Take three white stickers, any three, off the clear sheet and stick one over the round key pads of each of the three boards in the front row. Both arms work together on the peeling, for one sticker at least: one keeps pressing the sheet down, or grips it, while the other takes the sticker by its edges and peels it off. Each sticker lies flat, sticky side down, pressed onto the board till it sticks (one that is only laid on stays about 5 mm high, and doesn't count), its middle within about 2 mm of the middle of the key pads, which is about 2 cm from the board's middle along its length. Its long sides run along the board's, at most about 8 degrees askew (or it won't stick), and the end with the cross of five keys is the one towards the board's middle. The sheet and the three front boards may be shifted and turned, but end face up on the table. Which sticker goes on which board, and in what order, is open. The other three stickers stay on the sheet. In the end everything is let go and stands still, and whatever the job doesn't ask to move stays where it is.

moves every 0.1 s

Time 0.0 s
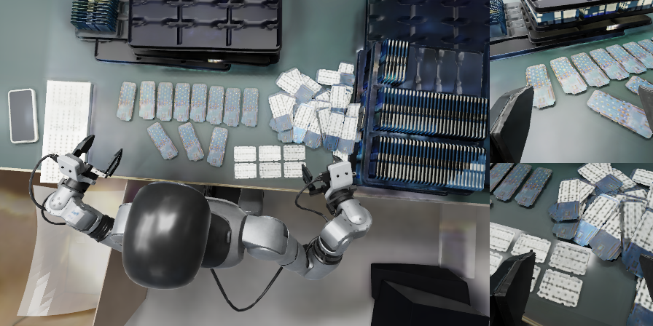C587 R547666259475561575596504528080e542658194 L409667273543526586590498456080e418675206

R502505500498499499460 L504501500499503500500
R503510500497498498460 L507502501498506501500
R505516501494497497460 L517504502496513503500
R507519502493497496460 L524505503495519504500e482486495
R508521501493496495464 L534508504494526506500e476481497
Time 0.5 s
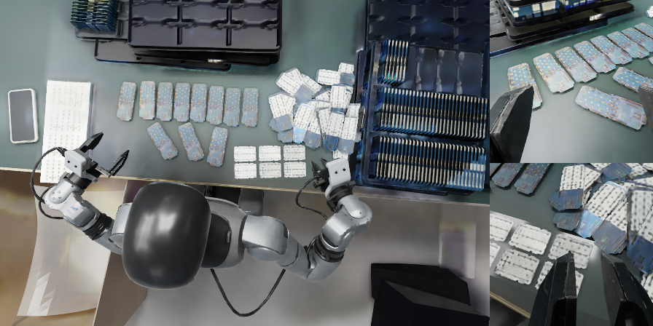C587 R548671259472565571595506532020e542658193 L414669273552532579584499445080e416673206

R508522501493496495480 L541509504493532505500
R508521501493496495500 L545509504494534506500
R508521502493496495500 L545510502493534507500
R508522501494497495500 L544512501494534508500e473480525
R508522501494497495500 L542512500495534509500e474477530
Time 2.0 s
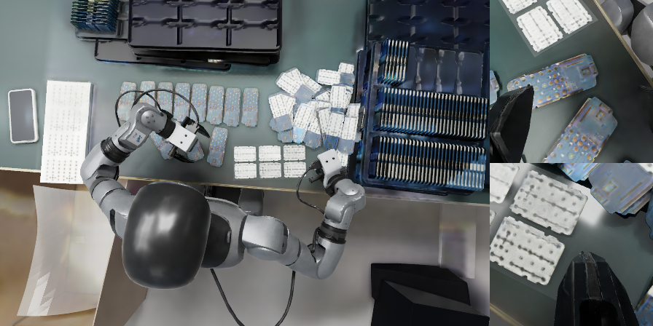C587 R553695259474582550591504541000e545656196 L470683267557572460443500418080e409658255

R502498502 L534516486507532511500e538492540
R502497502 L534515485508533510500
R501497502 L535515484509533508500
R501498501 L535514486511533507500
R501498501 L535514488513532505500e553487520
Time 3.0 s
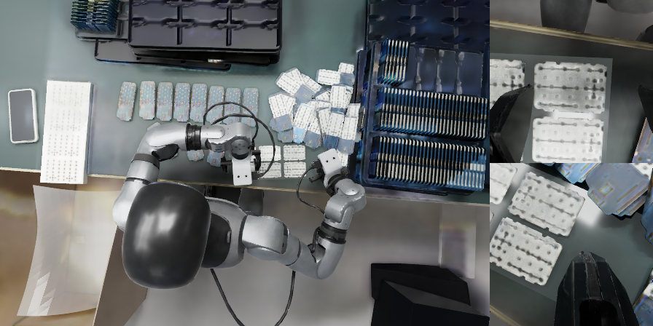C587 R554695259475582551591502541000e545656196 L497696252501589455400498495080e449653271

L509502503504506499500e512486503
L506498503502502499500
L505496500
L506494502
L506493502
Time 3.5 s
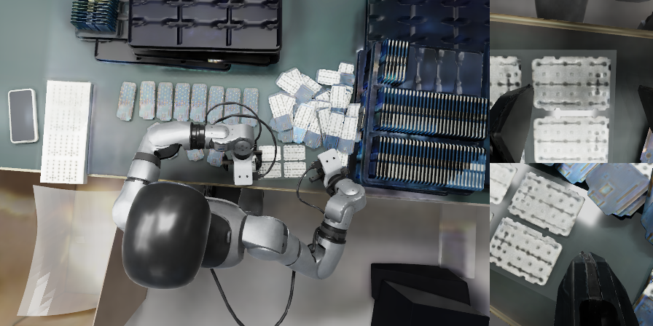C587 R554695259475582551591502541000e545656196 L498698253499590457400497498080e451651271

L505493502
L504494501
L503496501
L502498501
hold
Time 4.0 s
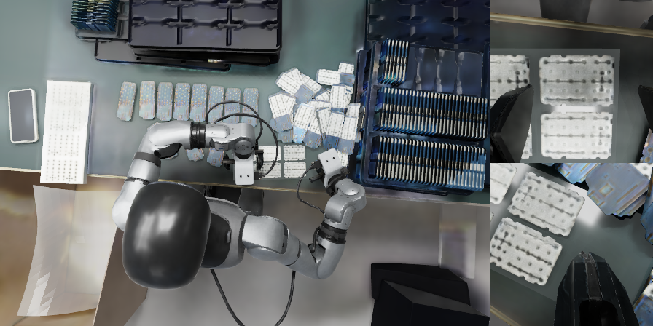C587 R554695259475582551591502541000e545656196 L499696254500591458400499498080e451650272

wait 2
R501502499 L501501499
R502505498 L502503498
R504510497 L503507497500501501500
R504515495 L503512497e509494499
R502515496 L501513499e507493500
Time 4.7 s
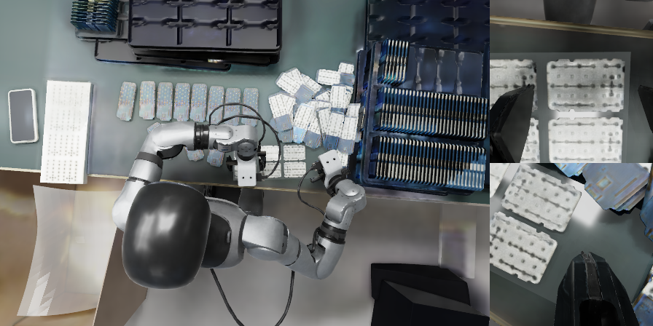C587 R555697259475582551591501542000e545657196 L501698253500591458400500499080e453649271

R501512497 L498512499
R500510498 L498510498
R499510499 L499509499
R498509499 L499508500
R498509499 L498507500e503496500
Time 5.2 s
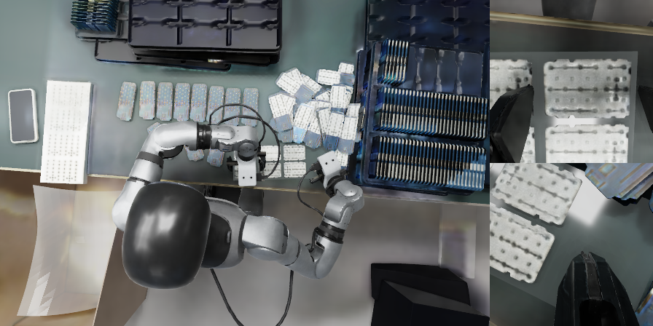C587 R555701258475582551591501542000e544658196 L501701252500591458400499499080e454649271

R499508499 L498506501501500501493e502494501
R499508500 L497505500500499502493
R499506500 L497505500500499501492
R498505499 L498505500500499500495
R498504499 L499504500500500500494
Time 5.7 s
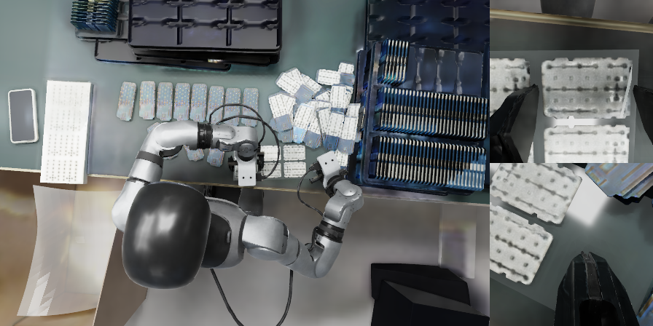C587 R556701259475582551591501542000e544658196 L501702253500591458400499499072e455647271

R498504499 L499504500500500499495
R498504499 L499504500500499499488
R498504499 L500504500500499500488
R498504499 L500504500500499500490e501497500
R498504499 L500503500500499500491e501497500
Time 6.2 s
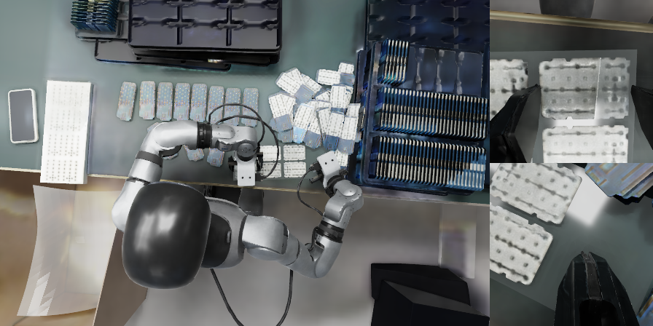C587 R556702259475582551591501542000e544659196 L500702253500591458400499500068e454647272

R498504499 L500503498500499500491
R498504499 L500503499
R498504499 L500503500
R498504499 L500503500
R498504499 L500503500
R498504499 L500503500
R498504499 L500503500
R498504499 L500503500
R498504499 L500503500
R498504499 L500503500
R498504499 L500503500
R498504499 L500499500
R498504499 L500496500
R498504499 L500492499
R498504499 L501488498
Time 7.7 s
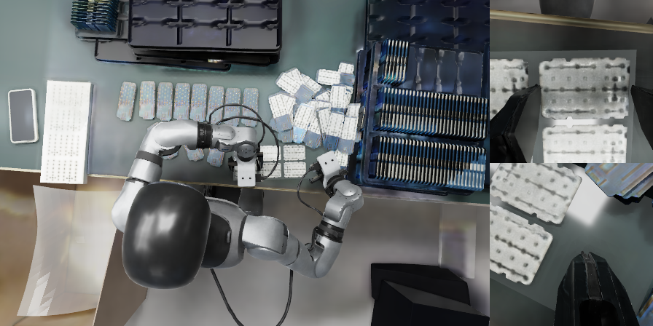C587 R556702259475582551591501542000e544659196 L500701252500591459400499499068e454645272

R498504499 L501484498
R498504499 L500483499
R498504499 L496484502499495500490
R498504499 L492485507499489500490
R498502499 L485487511498480500490
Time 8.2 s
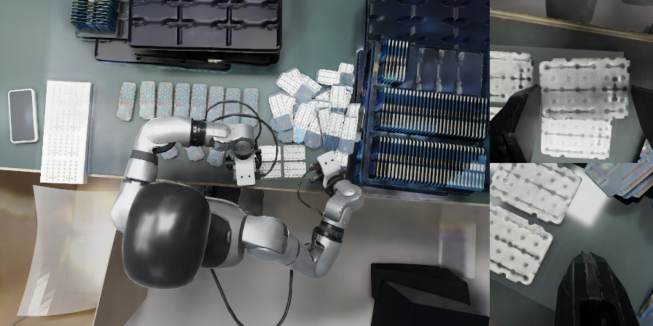C587 R556702259475582551591501542000e544659196 L499695254504591458401500489068e450642273

R498499499 L481489513498473500490
R498499499 L477491516498467500490
R498499499 L475493516498465499490
L475494517498463499490
L475494517498463499490
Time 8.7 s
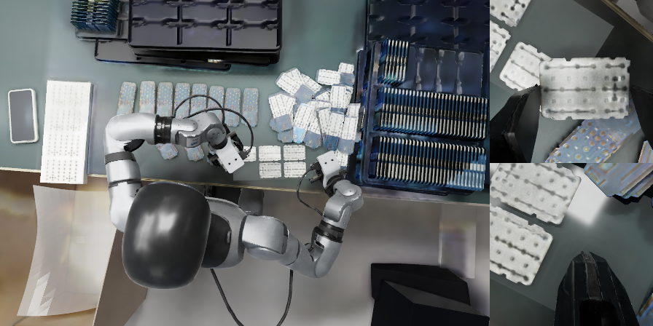C587 R556701259476583551591501542000e544659196 L490693261524590463416500446068e433640275

L475495517498463499490
L474496518498463498490
L474496518499463498490
L474496519499463498490
L474496520499463498490
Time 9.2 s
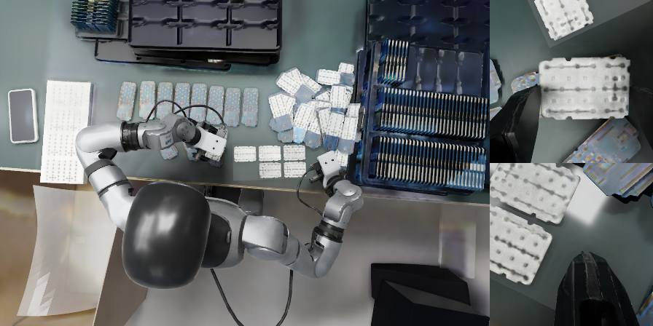C587 R556701259476583551591501541000e544659196 L477692271544588483465499406068e415641268

L474497521500463498490e474512479
L474498520500463498490e477514479
L474497522501463498490
L476496523502467498490
L479497519502471498490
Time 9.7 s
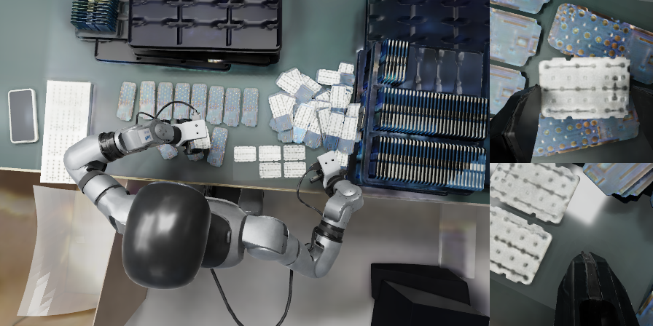C587 R556701259476583551591501541000e544659196 L466693279548587508519499402068e406645259

L485499514502479498490
L489500510501485499490
L494500506501492499490
L497499503500496500490
L498499501
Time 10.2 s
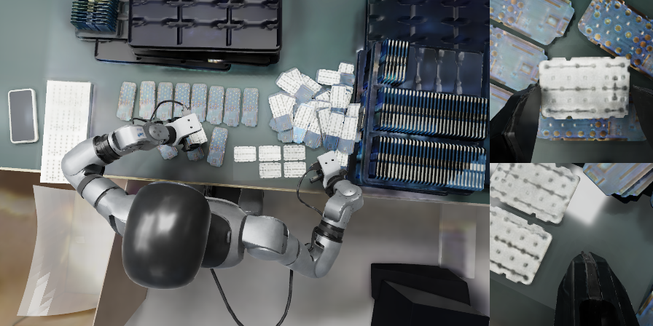C587 R556701259476583551591501541000e544659196 L463694282547586518536500407068e404646256

hold
hold
hold
L497500500
L494501500
L488503499501501500490
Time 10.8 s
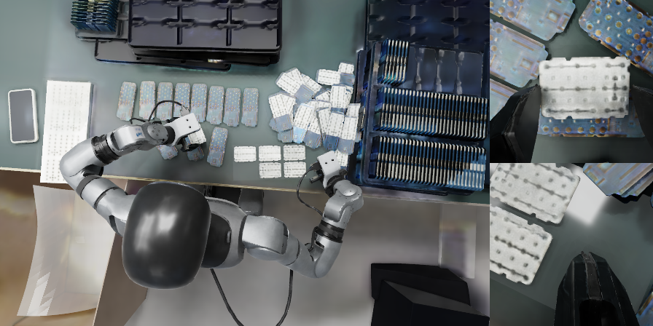C587 R556701259476583551591501541000e544659196 L462694282547587517536499407068e403646255

L483505498501502500490
L482506498
L485507498501503500490
L491508499
L496510500
